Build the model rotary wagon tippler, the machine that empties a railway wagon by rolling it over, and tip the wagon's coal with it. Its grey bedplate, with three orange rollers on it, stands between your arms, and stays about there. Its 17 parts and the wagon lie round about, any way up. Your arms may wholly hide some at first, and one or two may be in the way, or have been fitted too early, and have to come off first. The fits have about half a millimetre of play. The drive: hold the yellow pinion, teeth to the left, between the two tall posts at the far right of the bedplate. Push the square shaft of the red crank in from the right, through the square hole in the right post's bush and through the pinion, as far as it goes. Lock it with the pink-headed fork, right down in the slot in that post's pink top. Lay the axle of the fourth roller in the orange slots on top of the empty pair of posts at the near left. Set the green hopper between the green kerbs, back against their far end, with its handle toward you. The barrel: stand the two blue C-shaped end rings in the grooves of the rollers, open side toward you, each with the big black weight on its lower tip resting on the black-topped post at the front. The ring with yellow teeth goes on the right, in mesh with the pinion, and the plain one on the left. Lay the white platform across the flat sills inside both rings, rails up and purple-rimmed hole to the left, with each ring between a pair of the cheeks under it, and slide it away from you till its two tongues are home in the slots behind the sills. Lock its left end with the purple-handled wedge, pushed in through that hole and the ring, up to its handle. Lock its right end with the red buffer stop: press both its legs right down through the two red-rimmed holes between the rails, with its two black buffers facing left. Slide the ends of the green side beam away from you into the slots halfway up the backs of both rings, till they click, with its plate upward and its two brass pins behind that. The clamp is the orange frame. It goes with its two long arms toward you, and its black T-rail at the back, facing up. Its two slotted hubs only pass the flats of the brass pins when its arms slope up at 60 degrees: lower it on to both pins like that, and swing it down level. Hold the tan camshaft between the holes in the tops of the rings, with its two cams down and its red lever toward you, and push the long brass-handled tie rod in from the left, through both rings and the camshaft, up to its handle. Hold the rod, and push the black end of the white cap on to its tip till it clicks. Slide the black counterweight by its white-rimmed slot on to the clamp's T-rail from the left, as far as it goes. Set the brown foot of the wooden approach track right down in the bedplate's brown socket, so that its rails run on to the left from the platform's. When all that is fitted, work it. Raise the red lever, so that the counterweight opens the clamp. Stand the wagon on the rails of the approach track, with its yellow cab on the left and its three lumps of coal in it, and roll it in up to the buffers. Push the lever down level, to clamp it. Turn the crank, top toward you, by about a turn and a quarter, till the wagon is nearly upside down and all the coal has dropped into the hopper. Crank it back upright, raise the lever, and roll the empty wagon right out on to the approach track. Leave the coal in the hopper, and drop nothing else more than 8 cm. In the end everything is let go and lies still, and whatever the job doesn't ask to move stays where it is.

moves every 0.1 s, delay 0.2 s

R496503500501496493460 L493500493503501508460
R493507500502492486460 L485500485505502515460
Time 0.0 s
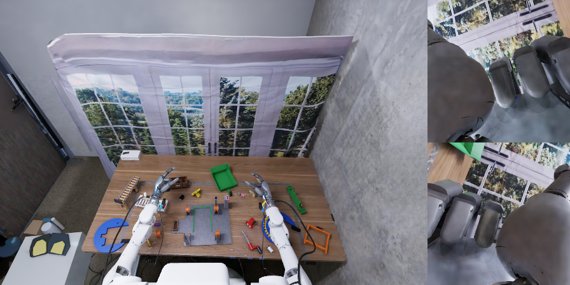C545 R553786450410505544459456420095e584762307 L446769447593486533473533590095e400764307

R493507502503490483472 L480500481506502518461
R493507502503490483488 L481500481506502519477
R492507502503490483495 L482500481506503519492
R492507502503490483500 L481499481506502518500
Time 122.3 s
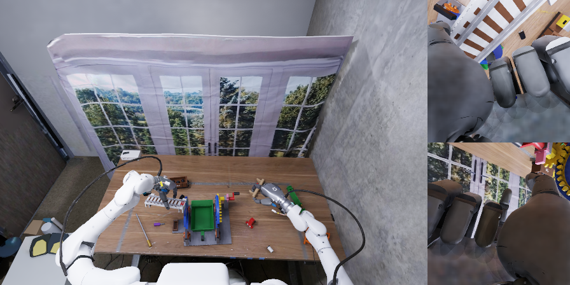C545 R555770416452581533504539408027e611736289 L445752392486593466515536592061e373720323

L519497485496501501490
L519501484496501501490
L525504480495500501490e507486516
L530504475494501501490
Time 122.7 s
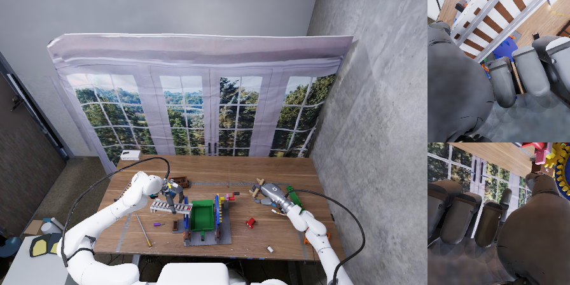C545 R555770416452581533504539408027e611736289 L454751385486590459514543589061e374715329

L519502484496501501490
L518506484496501501490
L523510481495500501490e510490517
L528513475494501501490e515491521
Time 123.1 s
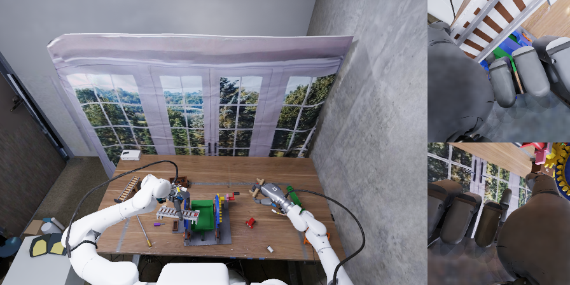C545 R555770416452581533504539408027e611736289 L463753378485587453513549586061e377711335

L516507485496501501490
L515511486497501501490
L519517485496500501490
L523523478494501501490e516495517
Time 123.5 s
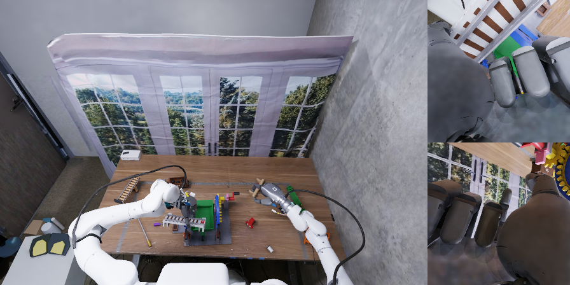C545 R555770416452581533504539408027e611736289 L471758371485583447512555583061e381709341

L514514486496501501490e508487511
L508516491498501501490
L511525491498500500490
L514533486496500501490
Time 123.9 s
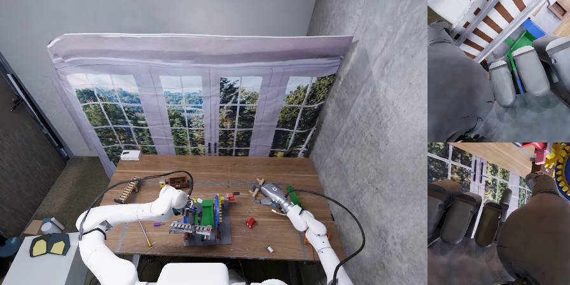C545 R555770416452581533504539408027e611736289 L477765365484580442511560580061e386709346

L509521490497500501490e508496507
L508521498499498500490e506495506
L508526506501495500490
L507526501499496501490
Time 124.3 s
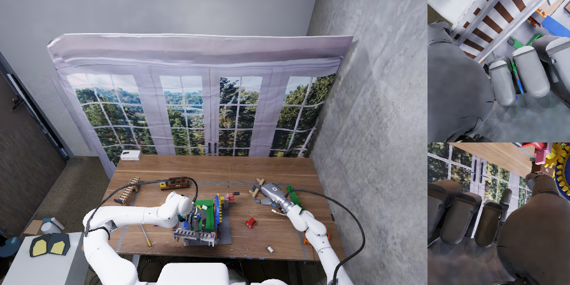C545 R555770416452581533504539408027e611736289 L482775362484578439510562578061e390712348

L513520508500491501490
L520515520503485500490
L514509513502491500490
L504509516506498500490
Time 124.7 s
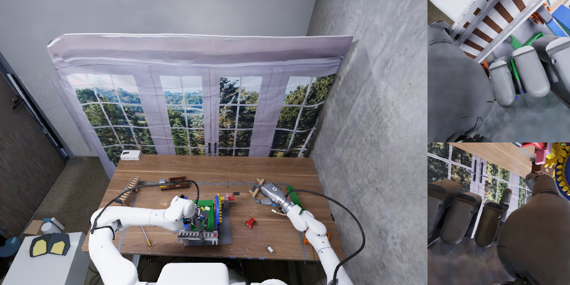C545 R555770416452581533504539408027e611736289 L486784366491579439501561579061e394715350

L500511528511500500490
L499510525510500500490
L498511524510500501490
L499511527512500501490
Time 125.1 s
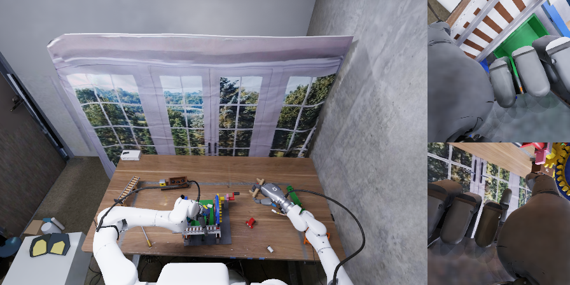C545 R555770416452581533504539408027e611736289 L488788375495585448497552585061e398718352

L500508519508500501490
L500507514506501501490
L500506517507501500490
L500506516507500500490
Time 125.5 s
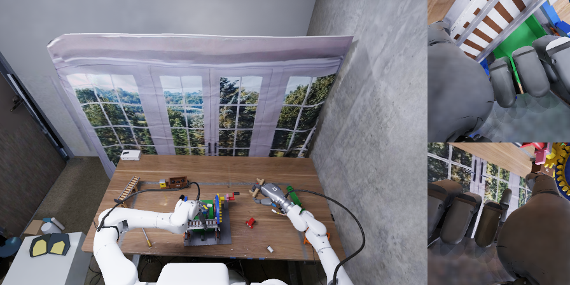C545 R555770416452581533504539408027e611736289 L488791384494591460496540592061e398719351

L500505510505500501490
L500505508504500501490
L501505507504501500490
L501505508504500500490
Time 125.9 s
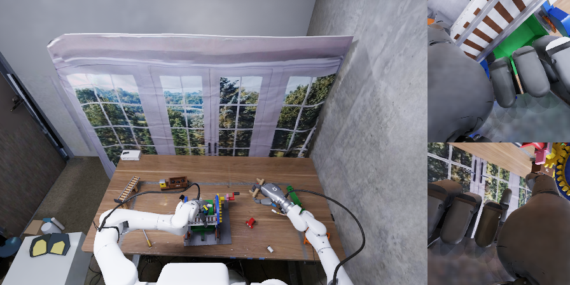C545 R555770416452581533504539408027e611736289 L487794390493594468496532595061e398721351

L500506505503500500490
L500505505503500500490
L501505505503500500490
L500504505503500500490e500510496
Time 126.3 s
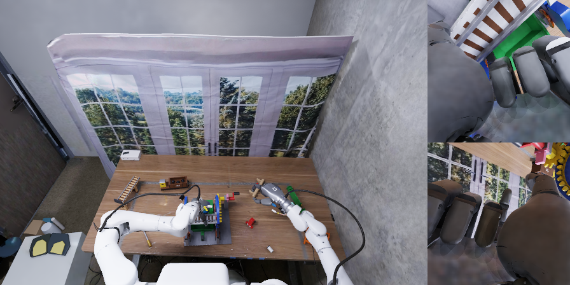C545 R555770416452581533504539408027e611736289 L487796392493596473496527596061e398723350

L501502502e500508496
L501501499
hold
L501498501
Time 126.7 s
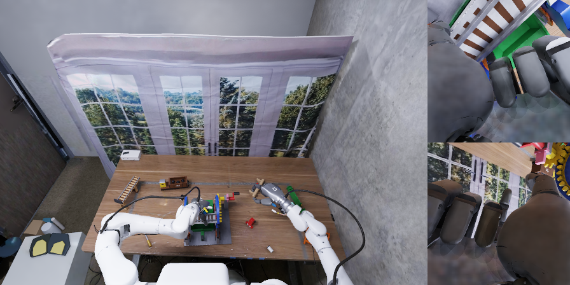C545 R555770416452581533504539408027e611736289 L487797394493597476495524597061e398725349

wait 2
L502501499501500501490
L502504498502499501490
L502506498502500501490
L501507499502500501490
L501507499
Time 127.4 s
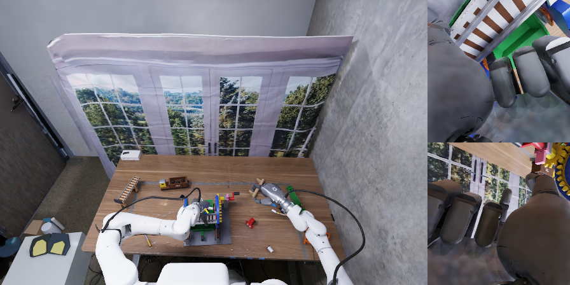C545 R555770416452581533504539408027e611736289 L488798394492597477495522597061e399726350

L500508499502500500490e500513494
L500508500e499515492
L500510497501500500490
L500505499
